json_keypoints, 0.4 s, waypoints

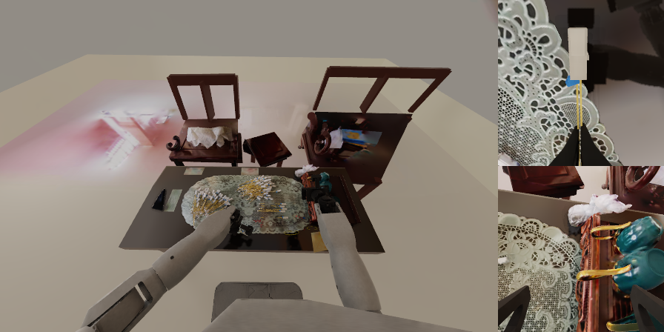R 594 -292 181, 78 -9 -62, 1 -99 16, 89. L 417 136 40, 0 0 -100, -92 40 0, 2. Base. Camera 158 59 914, 63 0 -78, 1 -100 0
{"right": {"points": [500.2, -280.9, 255.0, 593.2, -238.3, 171.8, 594.3, -346.0, 189.5]}, "left": {"points": [417.3, 136.0, 159.6, 407.4, 140.5, 39.6, 427.3, 131.9, 39.6]}, "base": [0.0, 0.0, 0.000]}

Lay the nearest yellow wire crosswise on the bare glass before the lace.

{"left": {"points": [357.3, -7.0, 166.0, 348.6, -4.2, 45.9, 368.6, -5.6, 46.1]}, "base": [-0.2, -0.1, 0.000]}
